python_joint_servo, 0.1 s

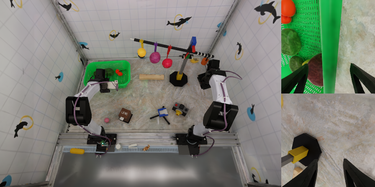R joints -14 87 74 -53 0 60, 347 -392 167, 41 -11 -91, -89 -29 -36, 37. L joints -3 92 59 -28 -4 85, 386 299 90, 49 4 -87, -87 -5 -50, 61. Camera -177 1 945, 50 4 -87, 1 -100 -4
right.servo_j([-0.241, 1.512, 1.295, -0.924, -0.004, 1.053])
right.gripper.move(0.037)
left.servo_j([-0.057, 1.612, 1.037, -0.490, -0.063, 1.487])
left.gripper.move(0.061)

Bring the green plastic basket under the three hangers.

right.gripper.move(0.036)
left.servo_j([-0.051, 1.658, 1.036, -0.449, -0.056, 1.489])
left.gripper.move(0.060)
